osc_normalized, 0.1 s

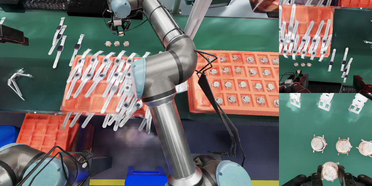R 782 126 52, 4 -2 -100, -9 100 -2, 34. L 368 370 416, 49 0 -87, -1 100 0, 88. Camera 76 -5 737, 39 1 -92, 1 -100 -1

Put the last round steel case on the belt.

[0.001, -0.001, -0.031, 0.000, 0.000, 0.000, 0.78, 0.000, 0.000, 0.000, 0.000, 0.000, 0.000, -1.00]
